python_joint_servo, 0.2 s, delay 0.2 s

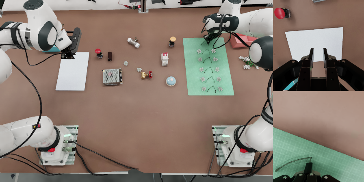R joints 13 41 -9 -97 9 138 -20, 670 -468 16, 0 0 -100, 34 -94 0, 1. L joints 16 -18 -30 -140 -11 125 89, 431 405 246, 1 1 -100, -99 10 0, 23. Camera -53 25 1032, 33 3 -94, 0 -100 -3
right.servo_j([0.221, 0.720, -0.149, -1.693, 0.149, 2.412, -0.346])
right.gripper.move(0.001)
left.servo_j([0.276, -0.306, -0.522, -2.450, -0.195, 2.176, 1.545])
left.gripper.move(0.023)

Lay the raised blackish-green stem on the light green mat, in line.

right.servo_j([0.224, 0.702, -0.151, -1.709, 0.148, 2.410, -0.344])
right.gripper.move(0.042)
left.servo_j([0.276, -0.304, -0.522, -2.448, -0.195, 2.171, 1.545])
left.gripper.move(0.022)
